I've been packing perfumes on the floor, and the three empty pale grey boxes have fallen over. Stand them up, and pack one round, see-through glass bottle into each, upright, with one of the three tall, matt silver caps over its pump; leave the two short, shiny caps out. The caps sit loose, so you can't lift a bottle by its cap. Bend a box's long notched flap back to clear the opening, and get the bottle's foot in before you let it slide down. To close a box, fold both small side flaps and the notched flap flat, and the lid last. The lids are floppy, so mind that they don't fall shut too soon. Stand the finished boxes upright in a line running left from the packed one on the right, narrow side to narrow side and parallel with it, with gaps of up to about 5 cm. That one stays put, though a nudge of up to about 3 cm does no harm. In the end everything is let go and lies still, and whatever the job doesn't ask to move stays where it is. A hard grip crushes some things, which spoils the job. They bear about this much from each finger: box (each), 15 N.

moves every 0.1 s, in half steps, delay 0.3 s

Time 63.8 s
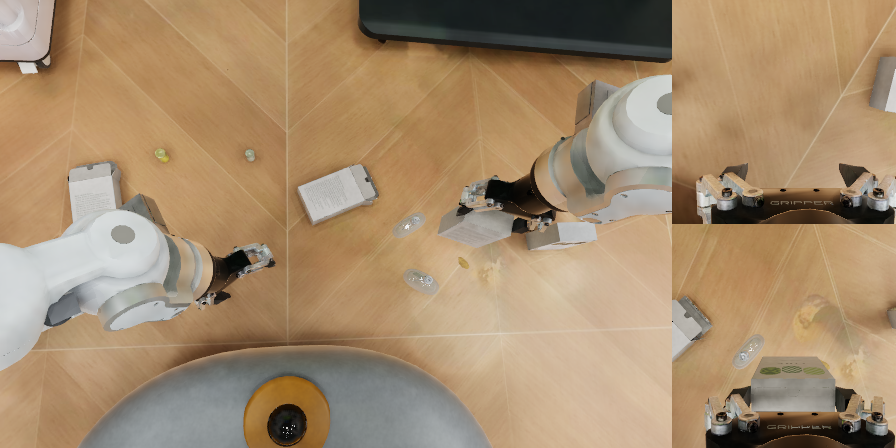C576 R576646285499600500596501471074e624528220 L487673264533594503578471555089e403546220

R557496506501494498500e516466500 L513504500491488495500e512530473
R551506504501492498500e511456515 L510506500490486497500e517538467
R561516504501484498500 L520508498484478494500
R574516504501486496500 L523506501485480493500
R563532502501488496500 L517506504485482496500e529532477
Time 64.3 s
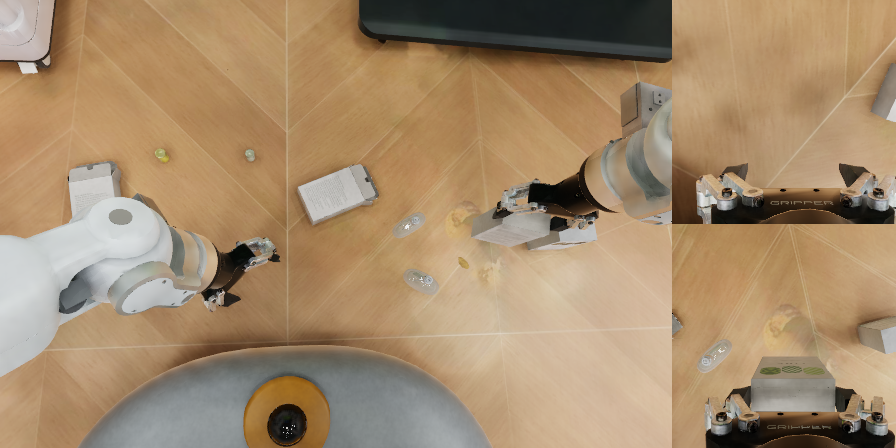C576 R587646285497600500598503481074e627522219 L490674264536593498569474568089e406551216

R545552506500484497500 L514508501483478496500e534540471
R534556500498484499500e472502537 L523506501482478493500
R529554503500486497500 L517506501484480494500
R525552508500490497500 L513506503486484499500e532526483
R514550501501492498500 L513506500488486498500e536530475
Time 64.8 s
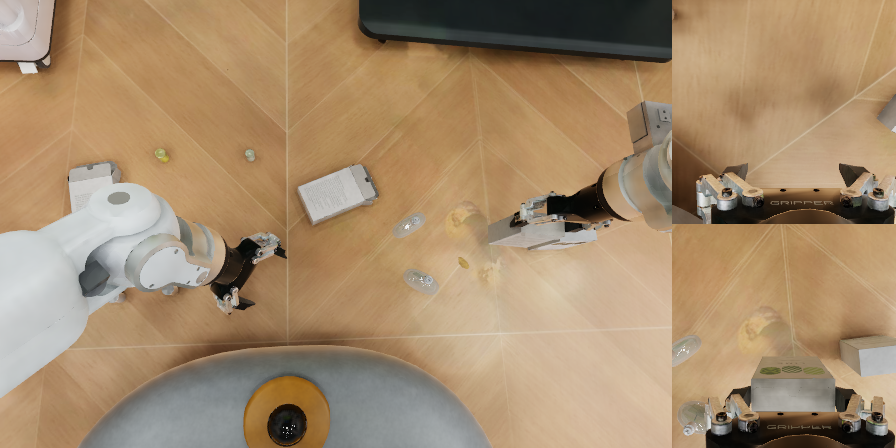C576 R599657284498600500600502495074e625518225 L495676264542590492553483583089e413559211

R511542499501492498500 L518502500490486497500
R510526498e476498527 L507504501493492499500
R506520502e475494531 L509502502493492499500
R509516508 L509502502491490498500e532522480
R506514508 L510500503491492498500e539526475
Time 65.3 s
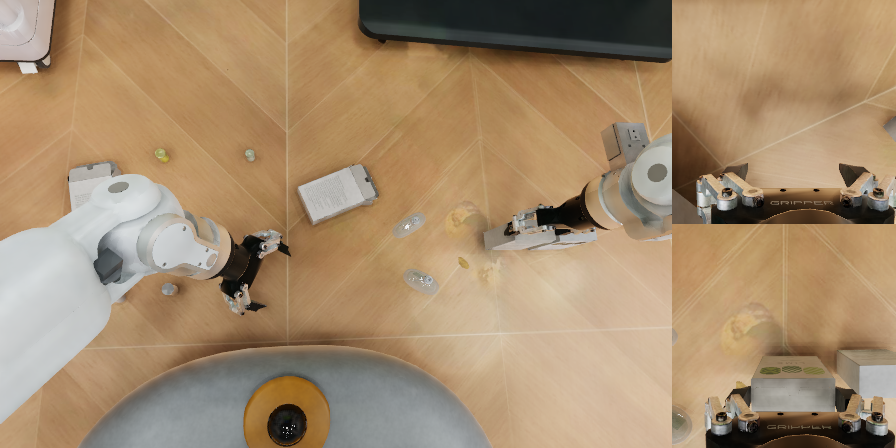C576 R602668284498600500600502502074e619522230 L497677264544589488543491590089e419564208

R505514504 L516500500493490496500
R502516501e479502519 L510502500494492498500
R503516503e477500522 L508502499494494498500
R506512505500496497500 L508502499493494499500e528512492
R506504508 L506500502496494499500e526514488
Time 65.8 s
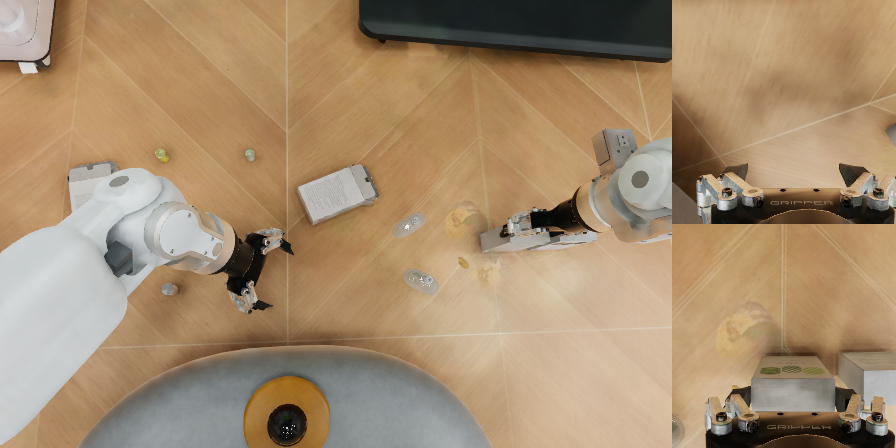C576 R602672284498600500600502502074e615522234 L499678264547587485536496593089e425567205

R503502505 L509498502
hold
R500500503500500500514
R500500503500500500514
R502500501500500500511
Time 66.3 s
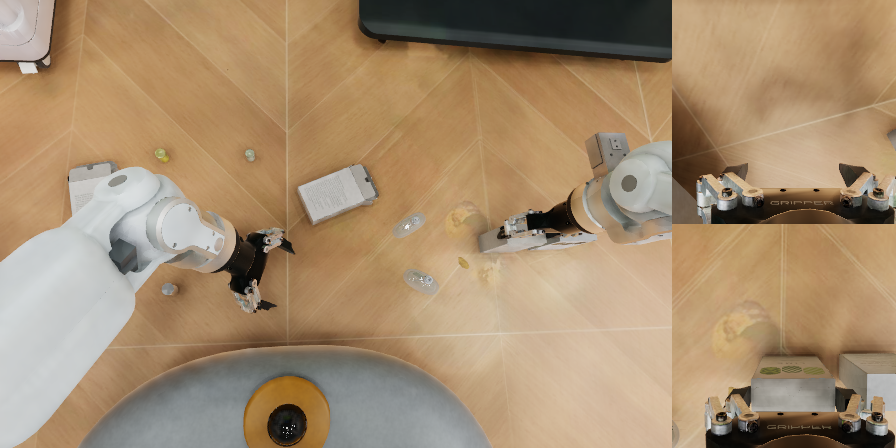C576 R603674285499600500600501504074e613523236 L500678264548586485532499595089e428569204

hold
hold
hold
hold
hold
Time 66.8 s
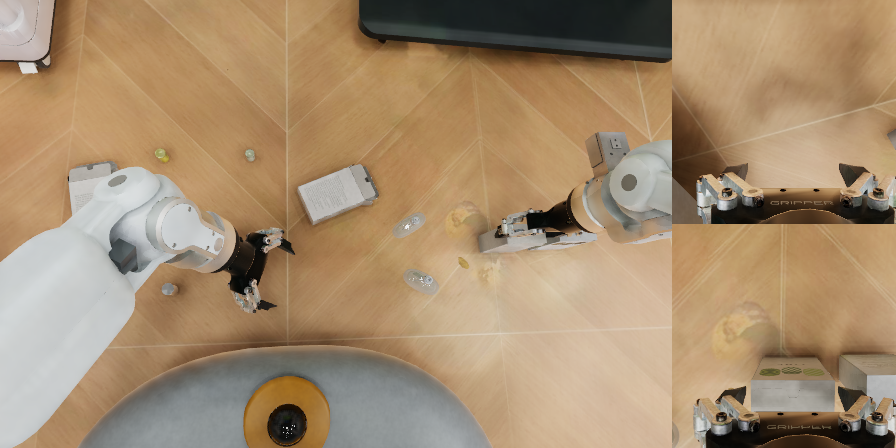C576 R603674285499600500600501503087e614521236 L500678264548586484533499595089e428569204

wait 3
R499454502
R499408502
R469420516506512502500
R436460518509522505500
R435488506503514505500
R441496509503516505500e490496512
R436502512506524505500e486502514
R426504511507522504500
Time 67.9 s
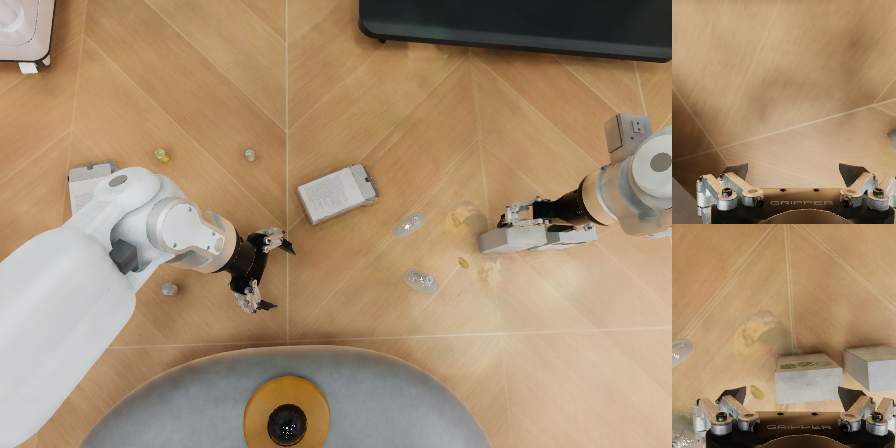C576 R595661286498600503600502494087e618514234 L500678264548586484533499595089e428569204

R424504510505522504500
R421506508505524507500
R421506510505522507500
R424508507503522505500
R421506510505524507500e488542493
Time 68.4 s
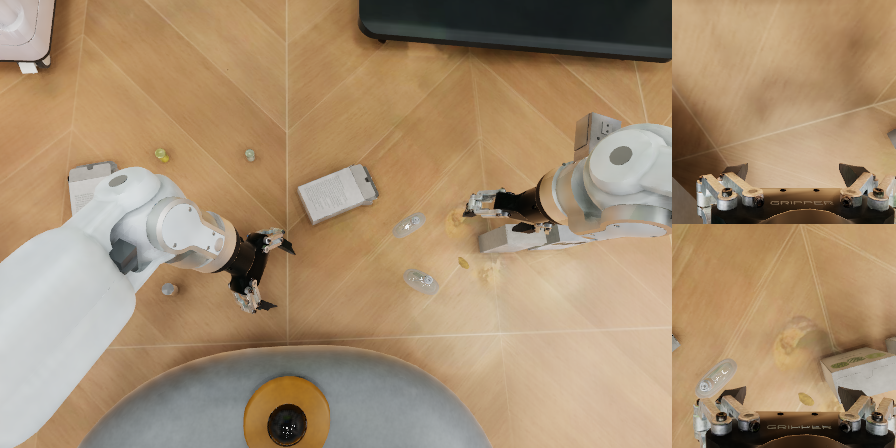C576 R579662290496600509596507472087e615517236 L500678264548586484533499595089e428569204

R421506508505522507500e491546485
R422508506505524509500
R418506508505526509500
R424506507505524507500
R422506506504522508500e480556483
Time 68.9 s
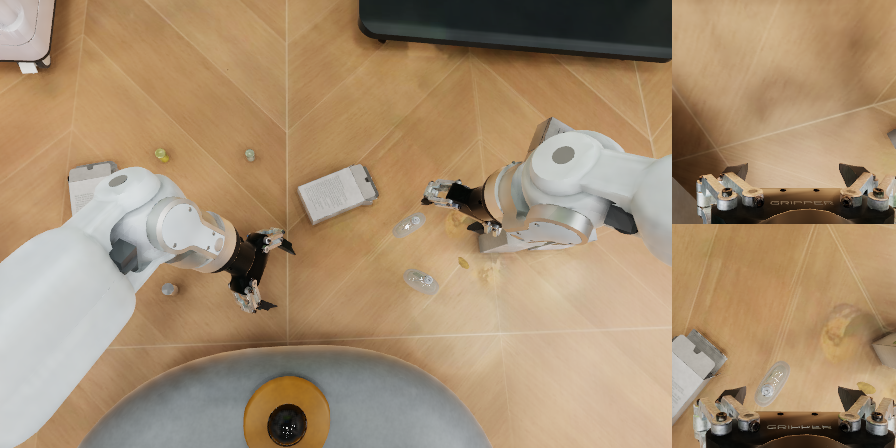C576 R562664292493599515587513453087e612525235 L500678264548586484533499595089e428569204

R422506506504524508500e479564475
R424508507502526510500
R421506508502524510500
R424506510504524508500e467556480
R427506507504524508500e466564472
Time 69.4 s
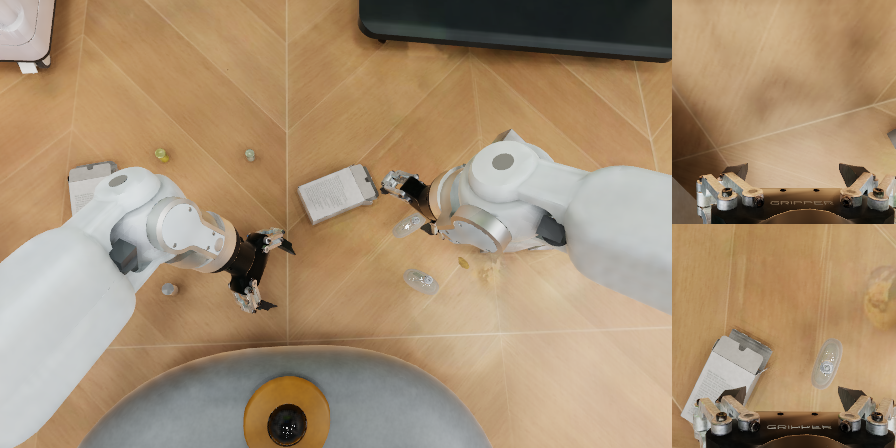C576 R544666295491598520574520436087e606537233 L500678264548586484533499595089e428569204

R424512505503526513500
R431512508503524513500
R442512507502520510500
R462508505501514506500e471542476
R472514503501512506500e474544468
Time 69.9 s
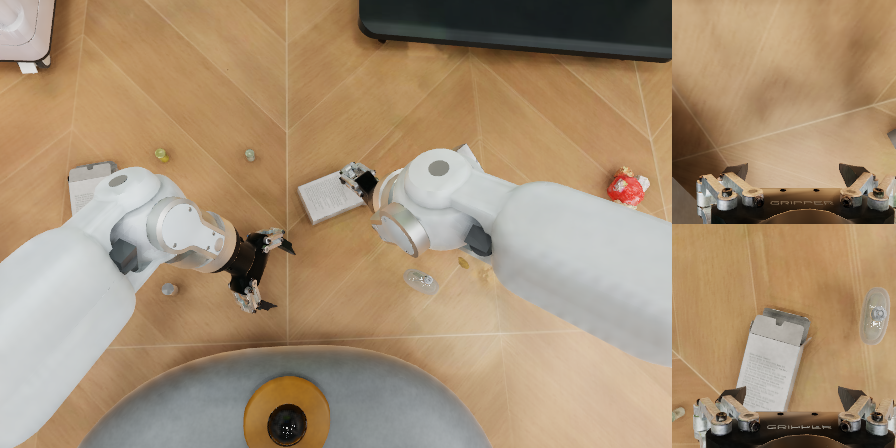C576 R526668298488596526557528423087e597548229 L500678264548586484533499595089e428569204

R477520499499516507500
R484522500501514506500
R486516501502510504500
R490512502500508503500
R489512501500508503500e481522482
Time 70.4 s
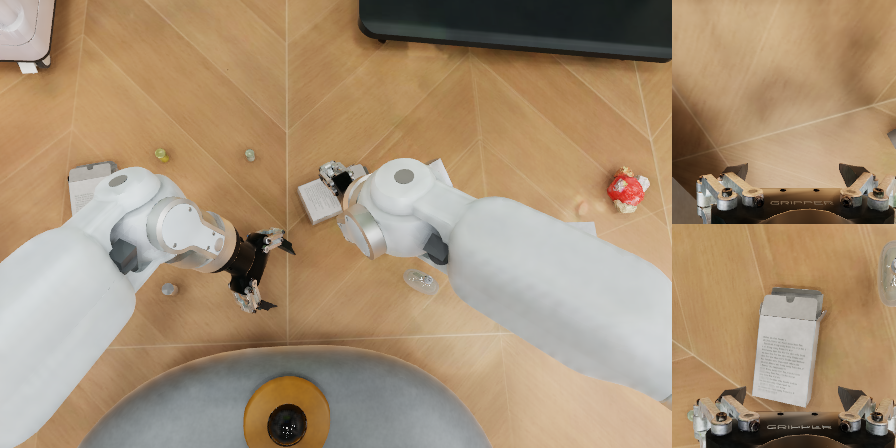C576 R519672299487595529547531417087e590556225 L500678264548586484533499595089e428569204

R489510504500508503500e482524480
R490514497499508504500
R493510499500506503500
R497504500
hold
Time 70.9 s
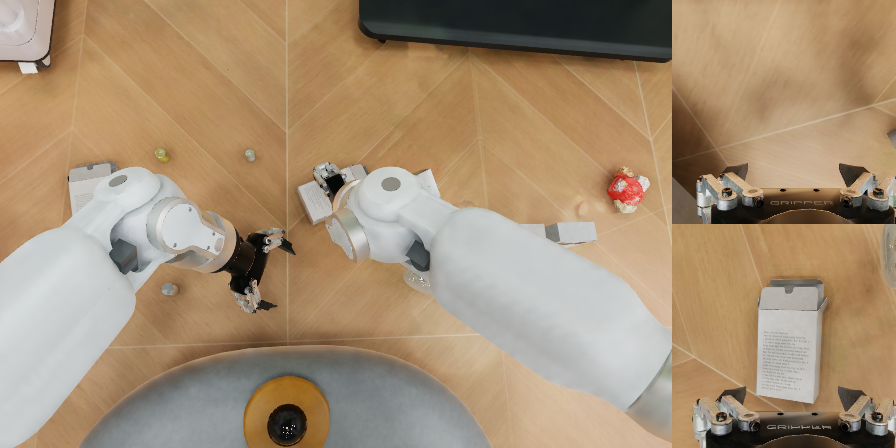C576 R516675299486594530541533415087e587560223 L500678264548586484533499595089e428569204

hold
hold
R497526516 L486500499
R494552529 L470500499
R499540523 L473502498
R501538521 L473502498
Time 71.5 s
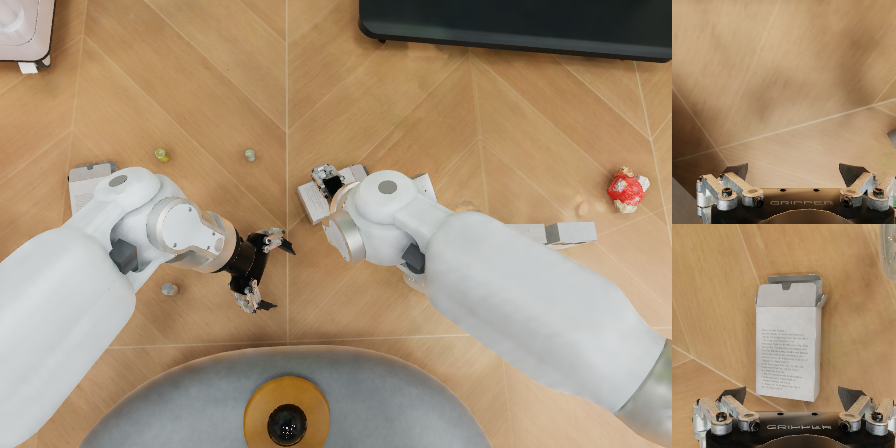C576 R515677300486594531540534415087e583561222 L500678264548586484533499594089e428569204

R497550523 L470500499e499504486
R497536513498502499495 L472500500e500506487
R503512505498502499495 L490500500
R504498508500502500492
R502498504500502500492
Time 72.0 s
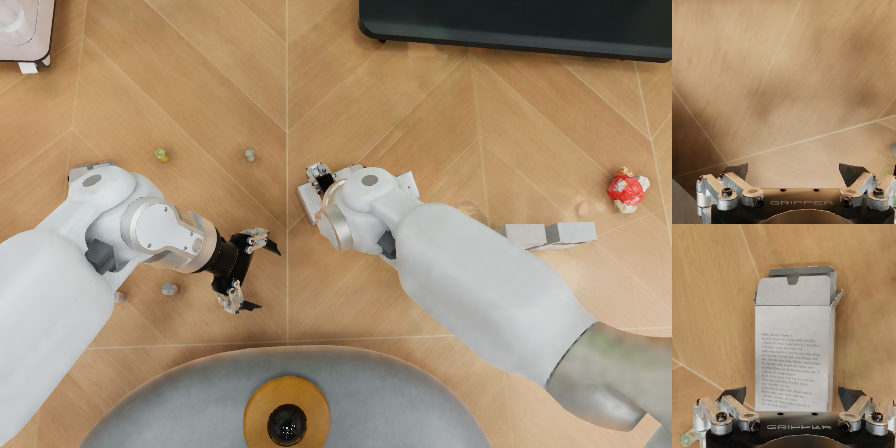C576 R514689304486594530539533414086e573563224 L493678264548587484533499594089e426569202

R502496504500500500492
R499496504500500500492
R500498503500500500495
R502500501500500500495
R502488491498488496506
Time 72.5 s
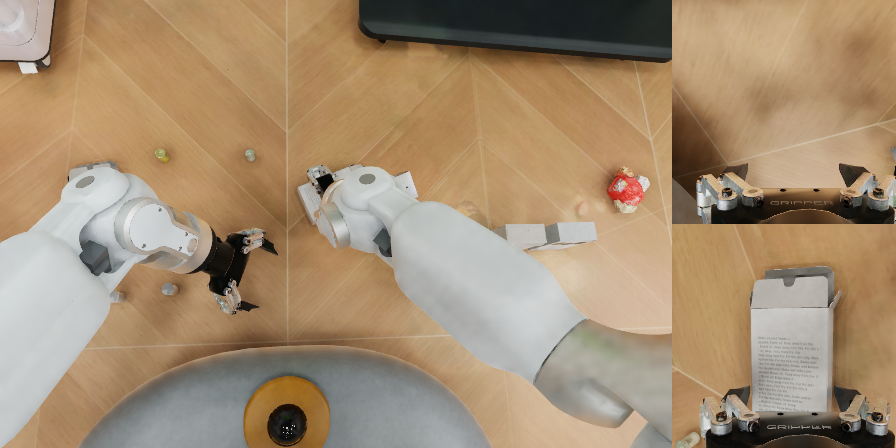C576 R514688305487594530539533414080e571563225 L493678264548586484533499594089e426569201

R503476484498478493500
R501480483498468490500e526490506
R501492477498464490500
R500500474496462492500
R506502474495462491500
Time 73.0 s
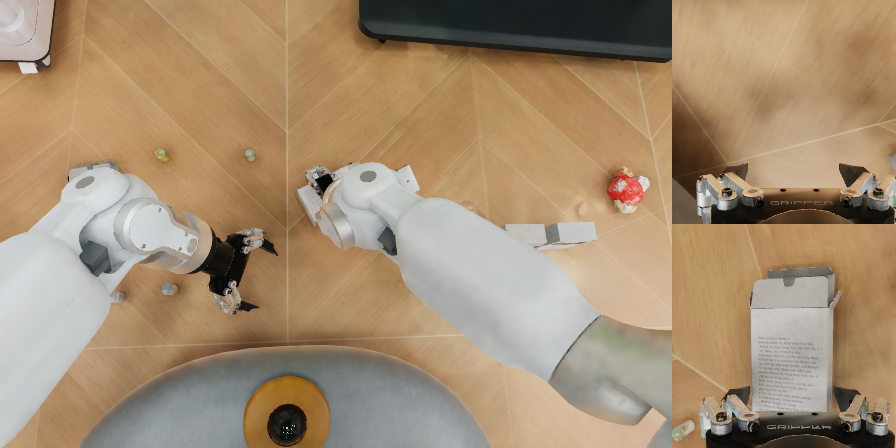C576 R515686302487595527552530420080e574562226 L493678264548586484533499594089e426569201

R508500478495462491500
R503498477496462492500
R506500477496462492500
R506500474496462492500
R505500475495462493500 Le510504498
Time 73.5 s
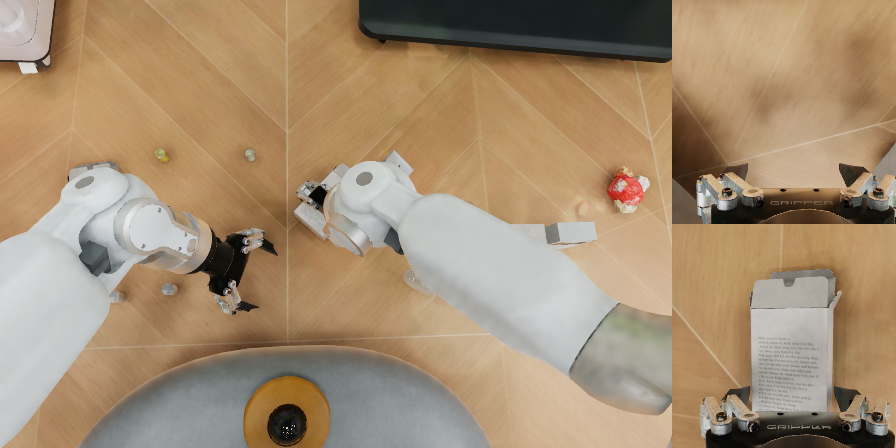C576 R514686295486597518578522441080e577559229 L493678264548586484533499594089e426569201

R505500475495462493500 Le510504498
R507500479497462495500 L506498499
R503500477495462496500e503494505
R505500475495462496500e502494507
R502502476496462499500
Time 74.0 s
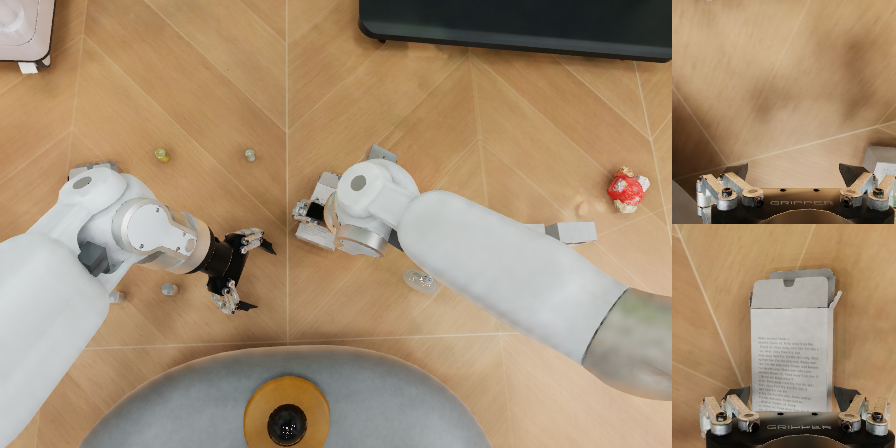C576 R514686288486599509594516470080e577556232 L492678264548586485532499595089e426570200

R505502475496460499500
R506500477497462497500
R506500477497462497500
R503500474496462499500
R503502474494462501500e487472531
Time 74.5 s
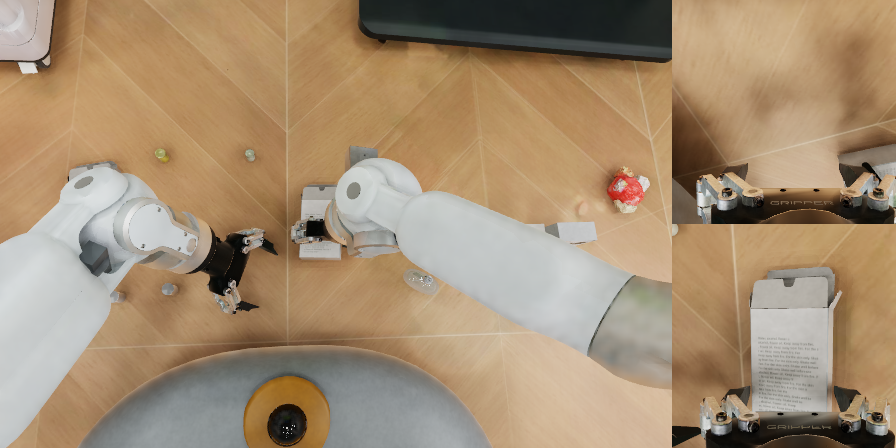C576 R515686281486599500599514504080e577553236 L493678264548586484533499595089e427570200

R502502476494462501500e482468534
R509500479496460499500
R508500478496460502500
R508502475496460502500
R511502478496460502500
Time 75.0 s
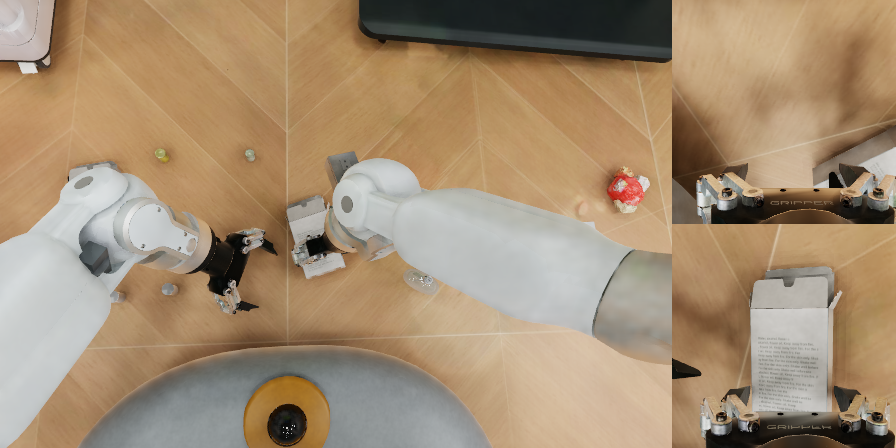C576 R515686274486599491592516536080e574547241 L493678264548586484533499595089e427570200

R509500476496460502500
R511500478496460502500
R505502475496462505500
R505502475495462506500
R508500475495462506500e466482516
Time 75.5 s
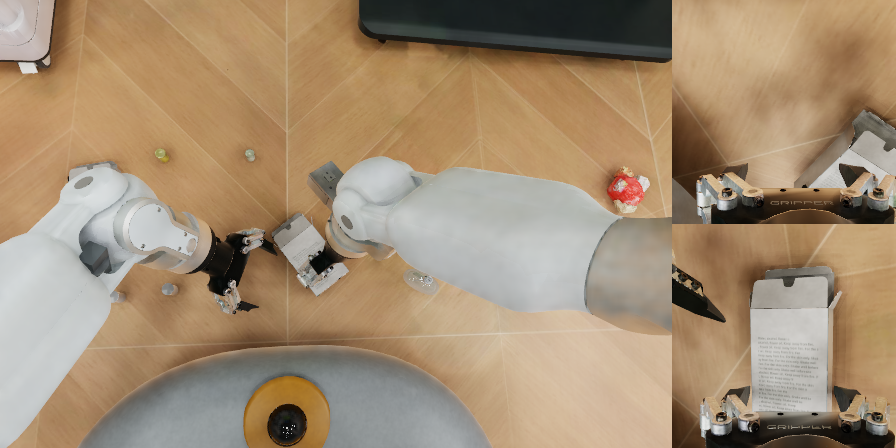C576 R516686267487597482573522565080e568541247 L493678264548586484533499595089e427570200

R507500479495462506500e466484513
R509502479496462505500
R507502482496470505500
R506500484496478505500
R504506493497484503500
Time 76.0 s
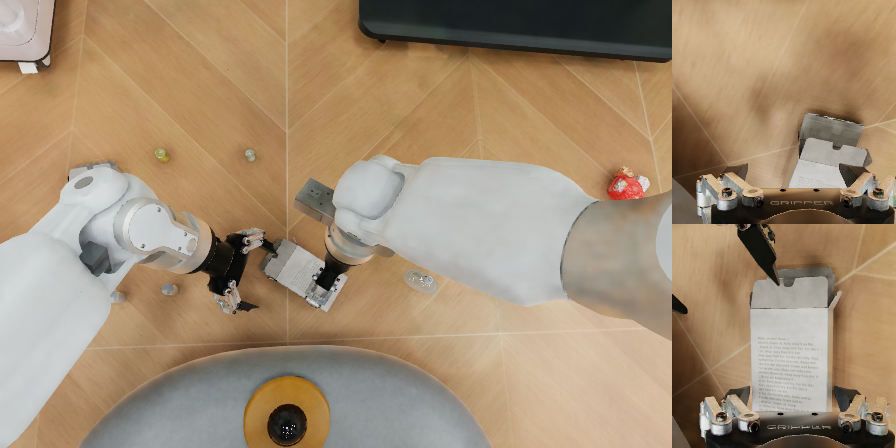C576 R517686261488596473546529584080e562538249 L493678264548586484533499595089e427570200

R504512493497488503500
R502516491499488502500
R505516488499488502500
R502510491499494502514
R502504494500498500507
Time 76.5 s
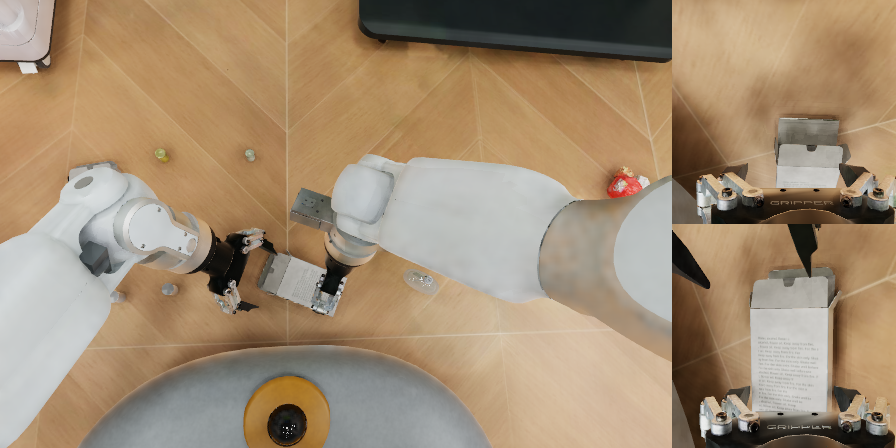C576 R517687259489595469532533589080e559539249 L493678264548586484533499595089e427570200

R502502494
R502502494
R504500501
R504500501
hold
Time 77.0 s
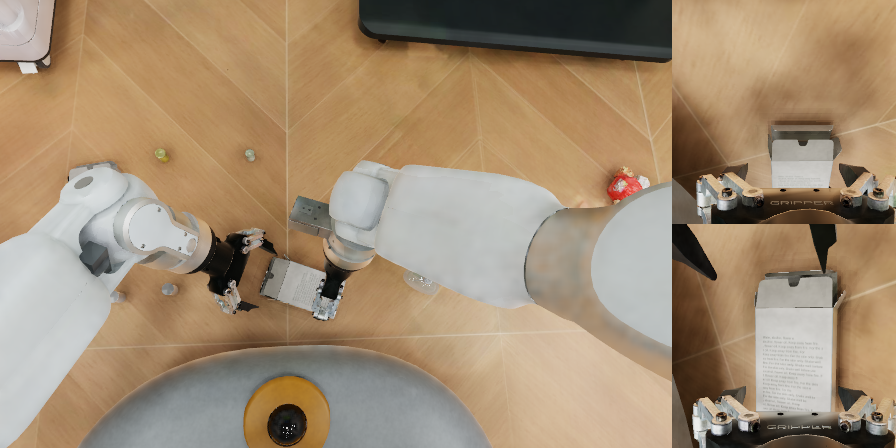C576 R517688257489594469529533590087e557540248 L493678264548586484533499595089e427570200

hold
hold
hold
R504472508 L522500502
R509444518 L544500503
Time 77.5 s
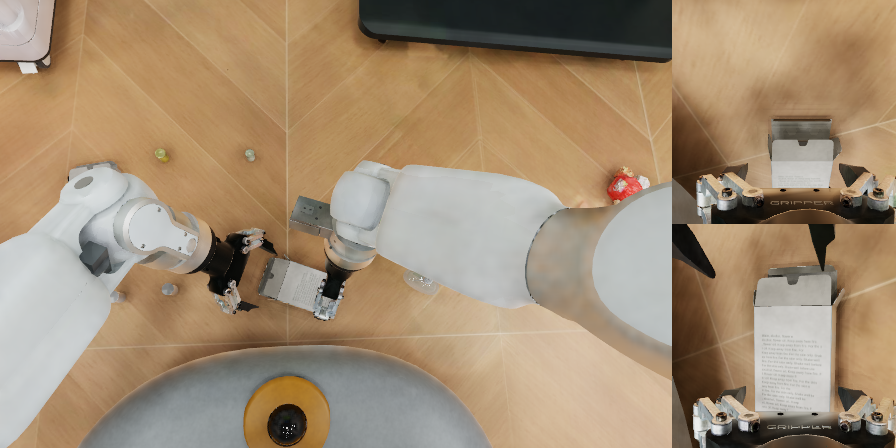C576 R517688258489594469529533590087e559538250 L493678264548586484533499595089e428570201

R510434529500502500500 L554500503500502500500
R522448536504512495492 L529500503
R538462539508522491492 L505502504
R531476525505516494484e543478504 L493502502
R534482528507518495484e541484500 L495502503
R540484536509526492484 L496502502
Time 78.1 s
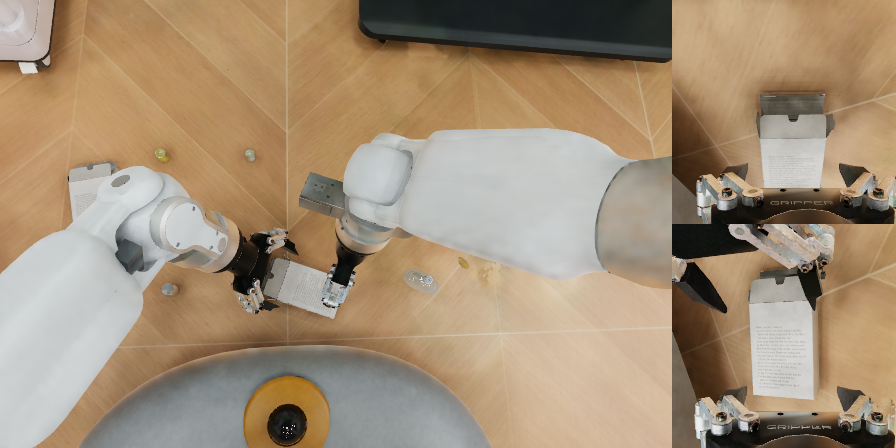C576 R523677264491596472538529588081e566529254 L501678264548586484534499594089e432571202

R540486530506520492484 L496502502
R536486532508520494484
R540486536509526492484
R538488529507520495484e516476506
R539486532508520496485e512470507
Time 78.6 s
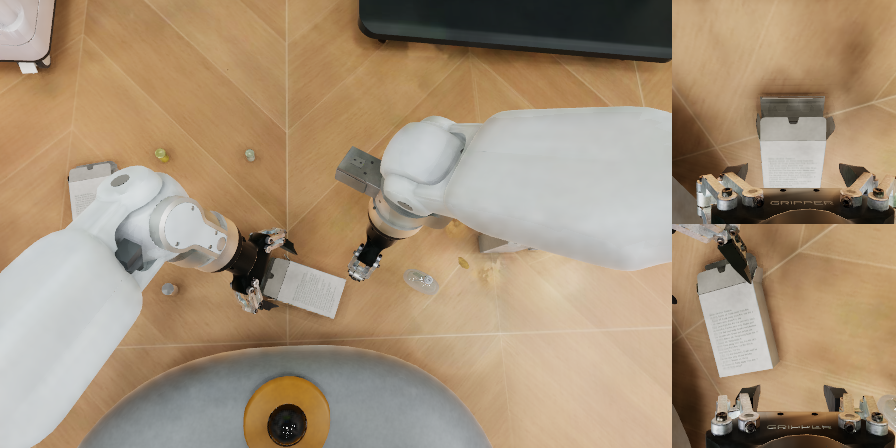C576 R533673272493598480554520582055e575524254 L501678264548586484534499594089e431570202

R551484539510522490490
R543488530508518494495
R537488528508518496500
R534488531508522496500e512478505
R539486532508522496500e505474507
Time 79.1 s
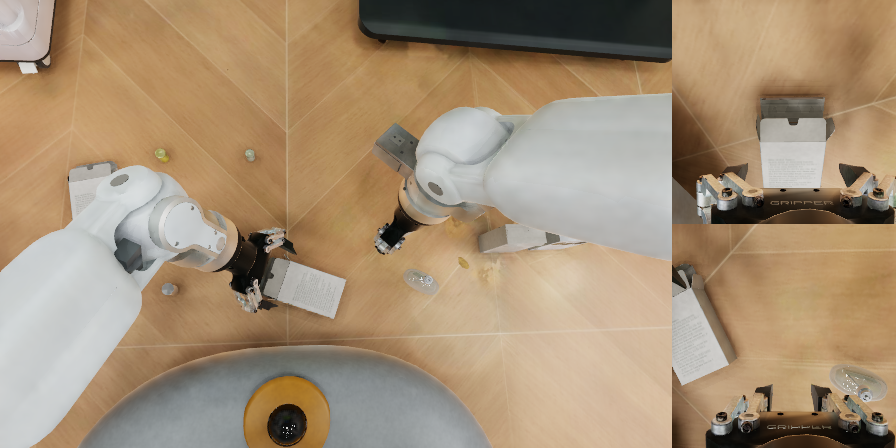C576 R544670281496599489570511570035e581519255 L501678264548586484534499594089e431570202

R528492520507508495500
R518494512503506497500
R518496512504510498500
R522494518505512497500e495484506
R515494513504510498500e488480508
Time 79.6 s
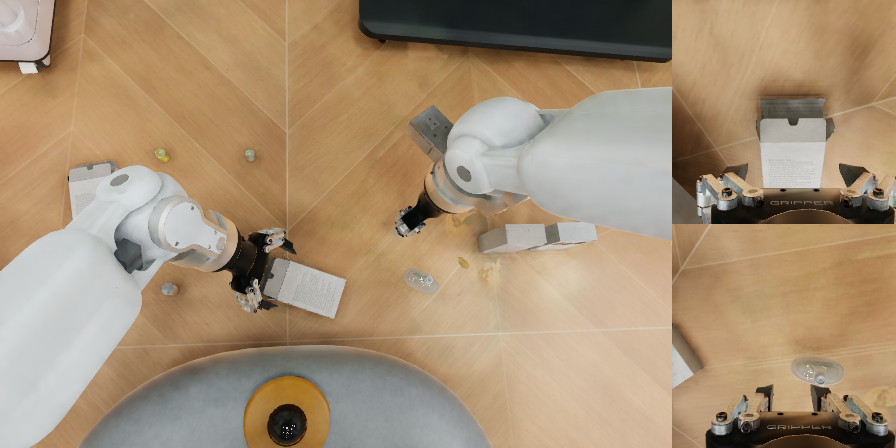C576 R551668286497600495579505561035e584515255 L501678264548586484533499594089e431570202

R514494511
R514496509501504498500
R511498509503506500500
R512496510504506498500
R508496509503506500500e486488507
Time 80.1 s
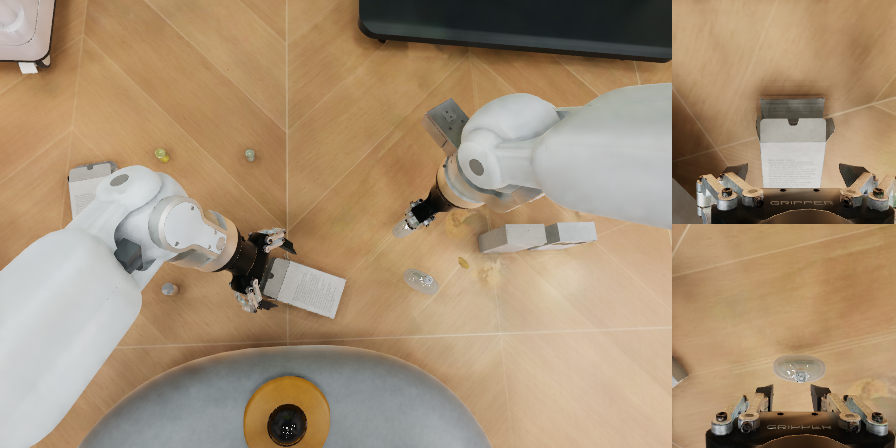C576 R555667290498600498584503555035e584513256 L501678264548586484533499594089e431570202

R499498504e482488509
hold
hold
hold
R496500502
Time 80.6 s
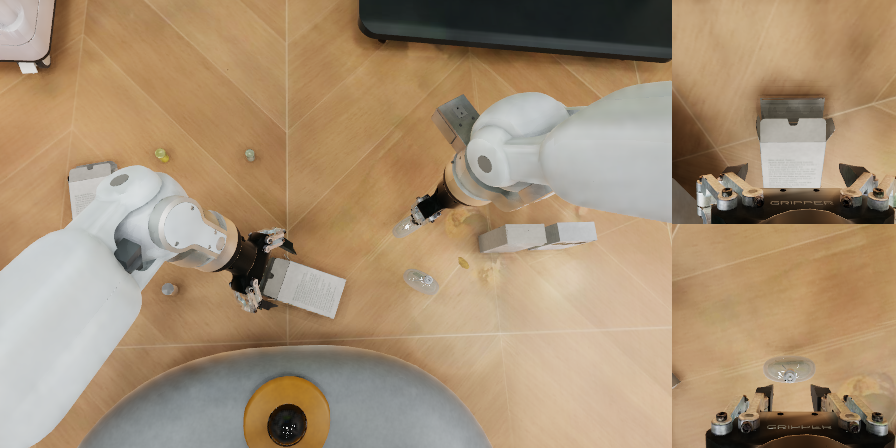C576 R557666291499600500586501551035e583511257 L501678264548586484533499594089e431570202

hold
hold
hold
hold
R498520499 L512524495
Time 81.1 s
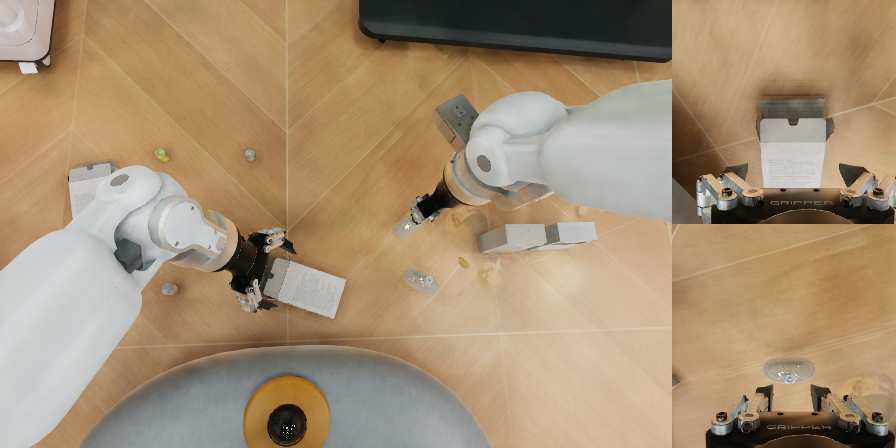C576 R557666291499600500586501552035e582513257 L501678264548586484533499594089e433570203

R498540499500498500500 L525546492
R499552494 L537558484
R501554496498498499500 L536558485
R503534497500498497495 L520536488497500500495
R503514497501498498495 L506512492497500500495
R503502500500500500492 L500500500500500500492
R503500497500500500492 L503498500500500500492
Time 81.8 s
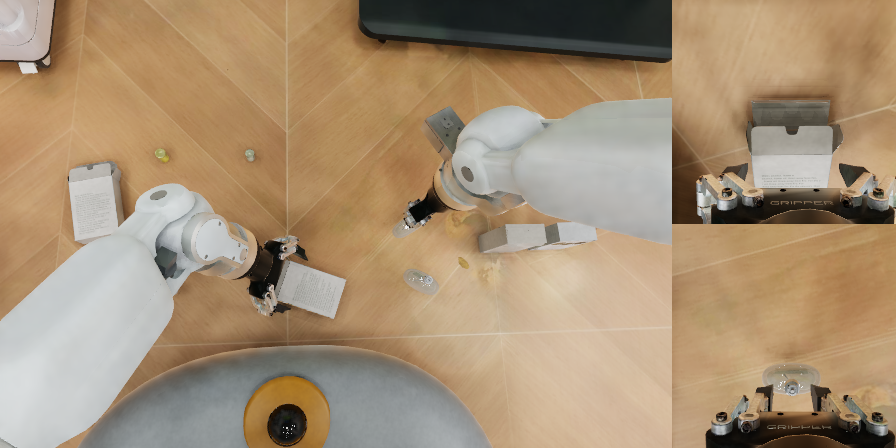C576 R556676291499600500585501553034e579520256 L507690262548586484533499594089e440570206

R504500498500500500492 L503500500500500500492
R504502498498500499492 L503500497498500499492
R504500501500500500492 L503500497498500499492
R500500500500500500492 L504498501500500500492
R498502496500500500492 L506498502500500500494
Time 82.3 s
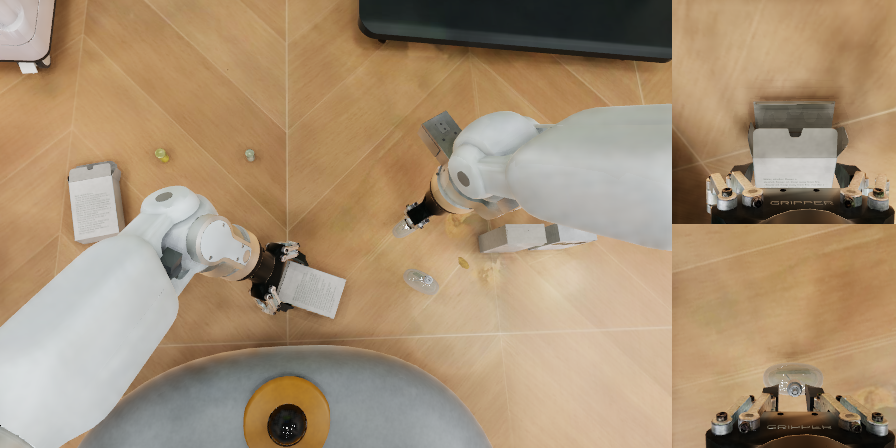C576 R556676291499600500585501553022e578521255 L506690262547587484533500594076e441570207

R500500500500500500493 L504498501500500500495
R500500500500500500494 L500500500500500500495
R500500500500500500495 L497500500500500500506
R500500500500500500495
R500500500500500500506 L497470500502500510500
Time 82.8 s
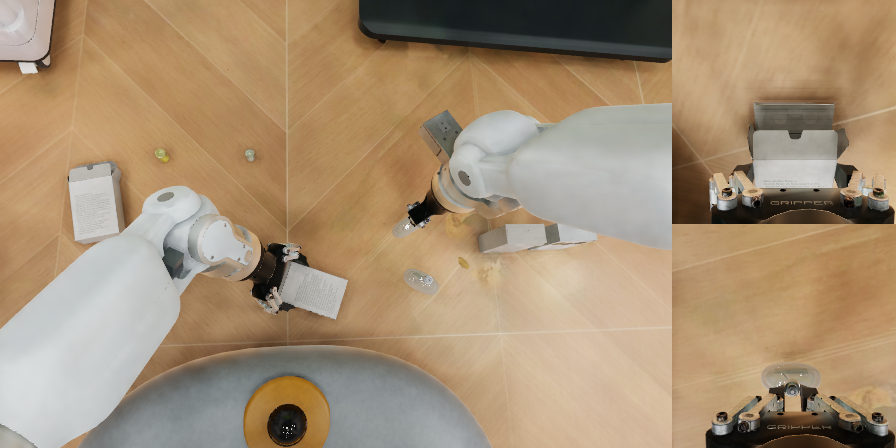C576 R556676291499600500585501553014e578521255 L507690262547586483533500594074e441570206

L497442500506500518500
L510420503510502519500
L514448501508502509500e468498489
L510470503513514497500e463494498
L489484501519526495500
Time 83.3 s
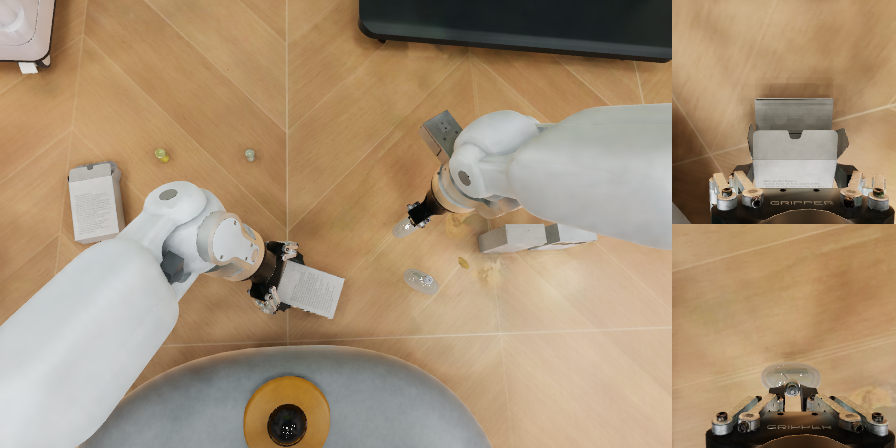C576 R556676291499600500585501553014e578521255 L505681262537592486532502595074e436571203

L487486503523530491500
L492490501523530488500
Re489496504 L488496498523530491500
Re489496504 L489496501523530491500
L493496499523530491500
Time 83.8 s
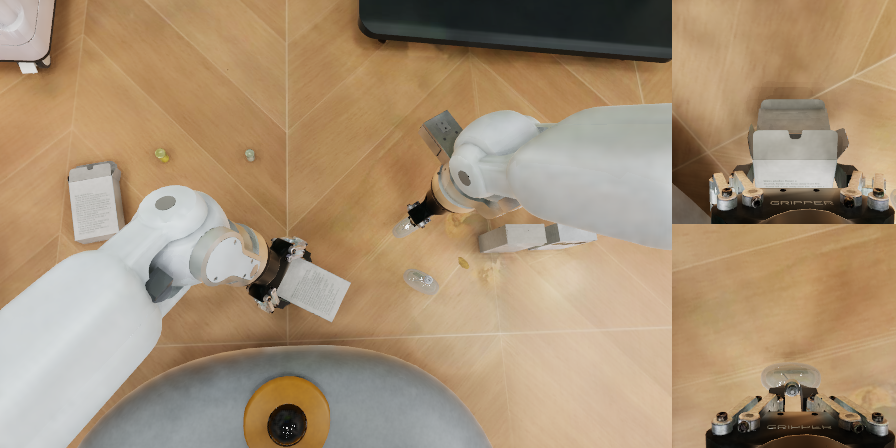C576 R556676291499600500585501553014e578521255 L505676264541591494550483585074e426570200

L490498500525528492500
L488496498526528493500
L490496497526528493500
L491496498526528493500
L490496497525528495500
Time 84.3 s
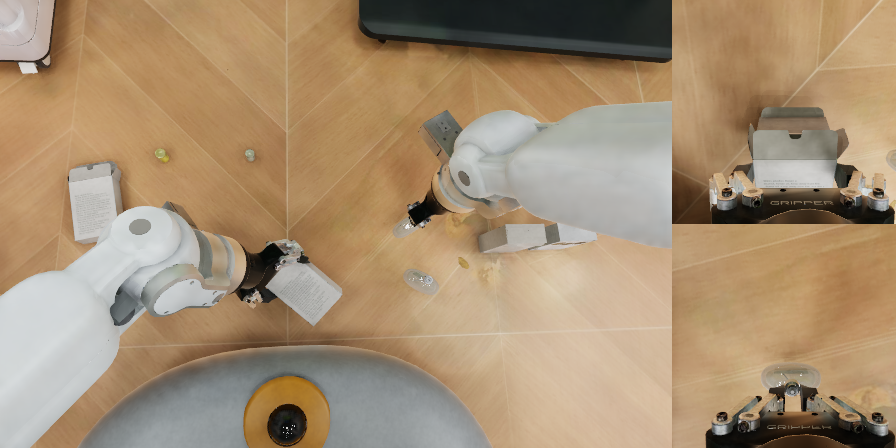C576 R557676291499600500585501553014e577520256 L503674265548588503567461563074e417567198

L490496497525528495500e463476511
L490496500527528496500e463474516
L487498500528530497500
L491496498528528497500
L490496500528526497500
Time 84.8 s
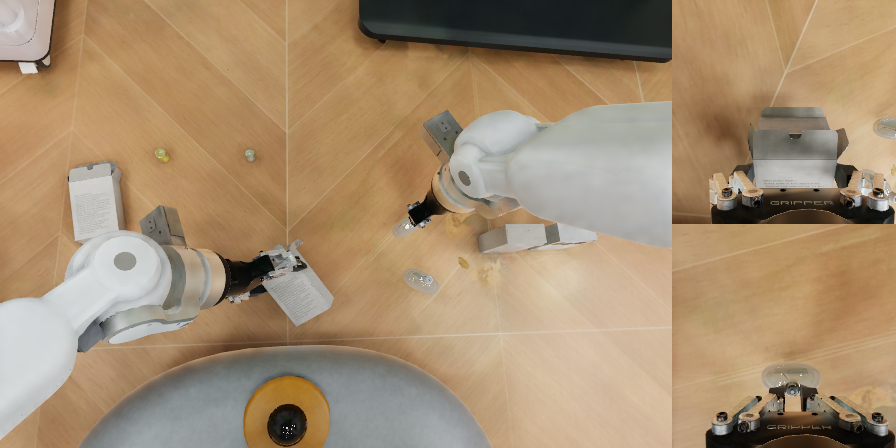C576 R557676291499600500585501553014e577520256 L501673267554583512577445533074e409563198

L489494501530526499500
L489496501530524499500e474476512
L492496501530524499500e477478515
L488498498530526501500
L487496500530524501500
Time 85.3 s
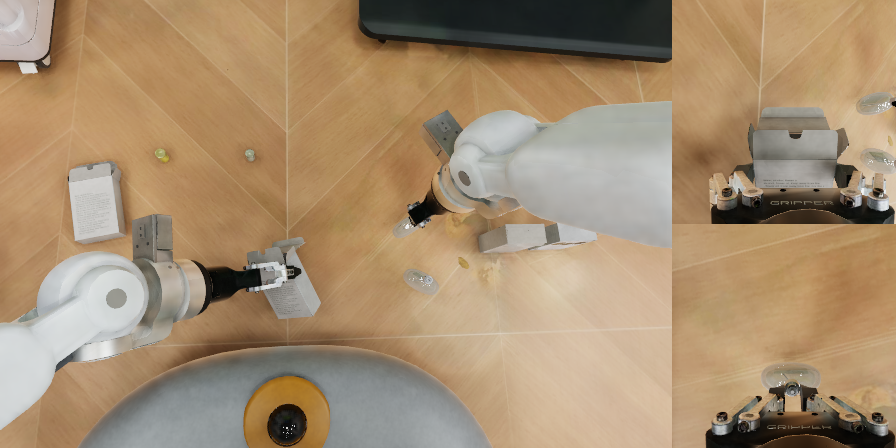C576 R557676291499600500585501553014e577520256 L499671268560577520579439498074e403559199

L489496501531522500500
L489496501533522501500
L487498500532522503500
L487498500532522503500
L487498503533520504500
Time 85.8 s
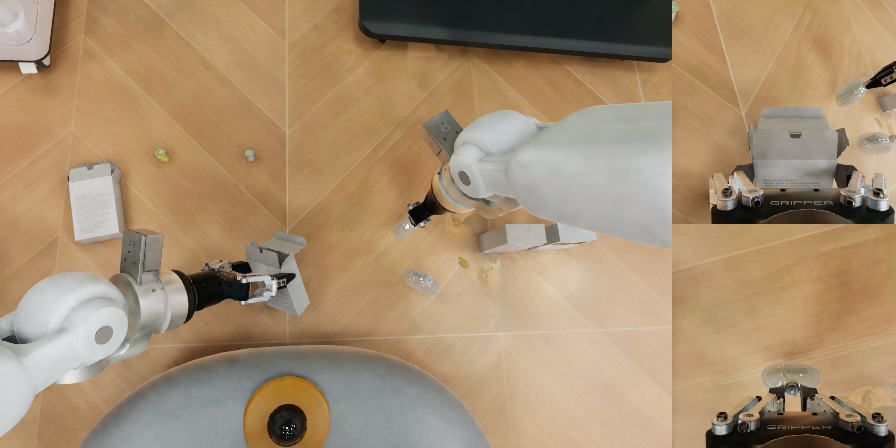C576 R557676291499600500585501553014e577520256 L497670269565570529575445464074e399555201

L486498501532520505500
R497470497500502500500 L488498498527518504500
R493440496500504500500 L489498501526516503500e496502489
R495432503500506500500 L492500501522512502500e499504489
R477450494502518501500 L489500501525512505500
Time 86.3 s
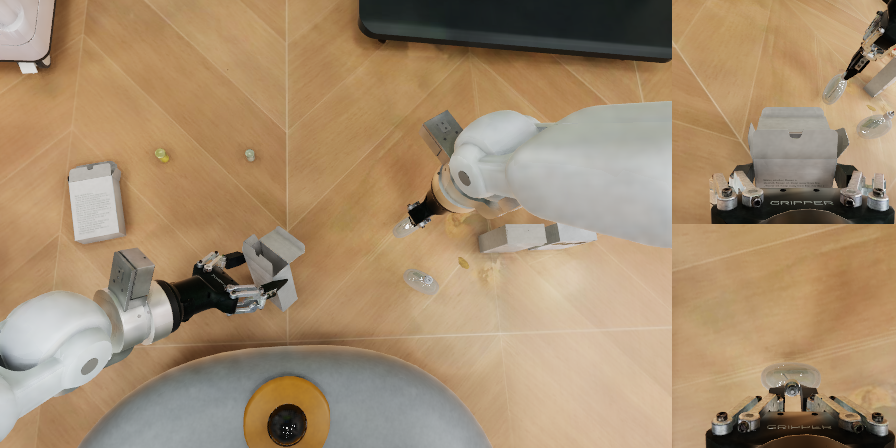C576 R556675290499600500585501553014e578518256 L495668270569563536568462437074e397554200

R459466477502532501500 L489498501531516507500
R446472465499536502500 L487498500533516507500
R446474468499536502500 L486500501533516507500
R446474471502538501500 L487508497531514507500
R447476470502538501500 L488516498526510506500
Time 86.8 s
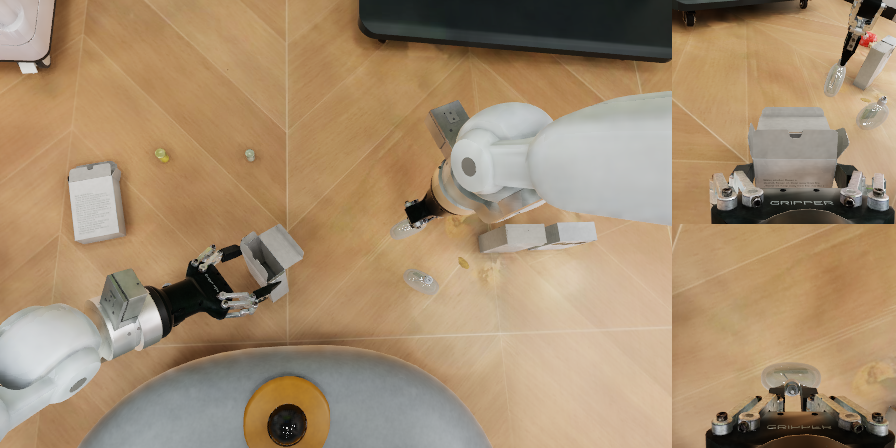C576 R550664286500600500594500534014e583509257 L493666271572555542559484421074e397555199

R446474468500536503500 L497534495515506504500
R447474470500536503500e539524481 L499552494
R447474470499538502500e546536476 L498538496
R442478463499540504500 L495518496e512512489
R440478463500538503500 L496502499e502506488
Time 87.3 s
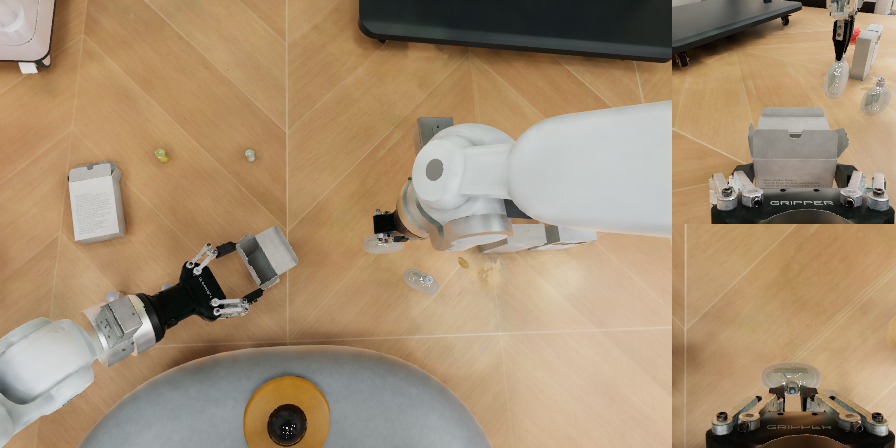C576 R538658279501600501600499501014e586510256 L491671271573550546553502415074e400557199

R445476463499538502500e525544476 L500500500
R447476464499538502500e528558469
R444478461499540504500
R442478463499538504500
R444478464499536502500e506554474
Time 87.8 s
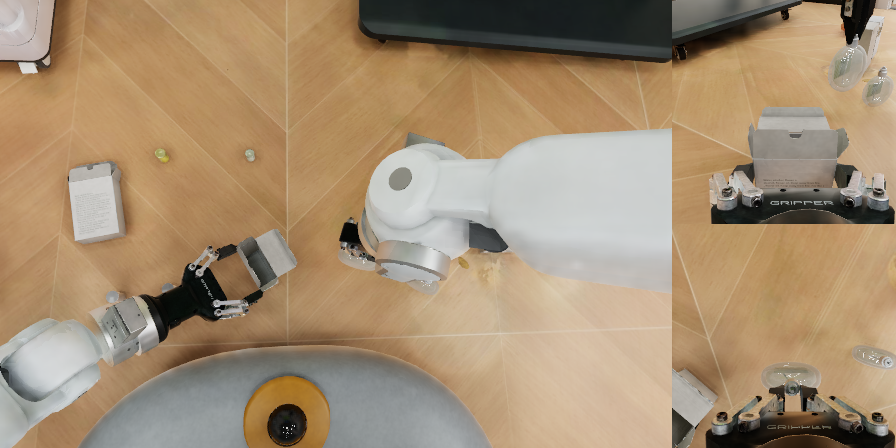C576 R526653271501600501594500465014e592519251 L491673271573550546553502415074e402559198

R442476463499536502500e504564467
R441478459499540504500
R448480465499536504500
R455482470497528503500e493550474
R464484478499522502500e495554468
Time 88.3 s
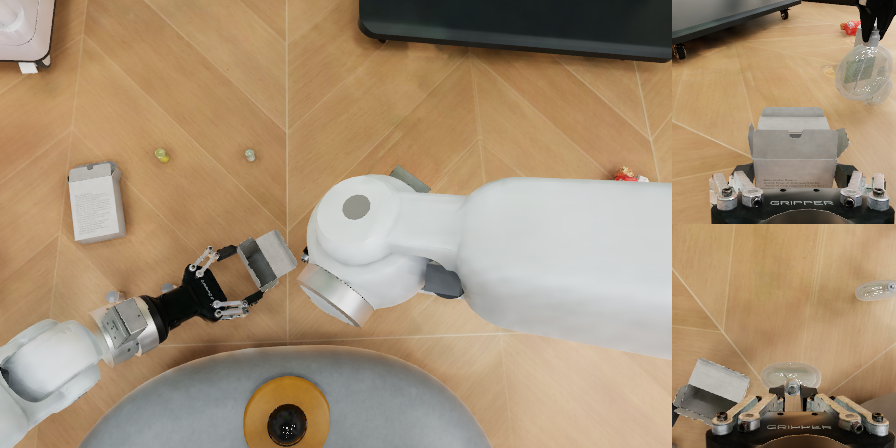C576 R514648263501600502576500435014e593531245 L491673271573550546553502415074e402559198

R474490484499514502500
R479492485499510502500
R484492492500512500500e498534475
R483492489499512502500e498542467
R479494485497512503500 Le502506488
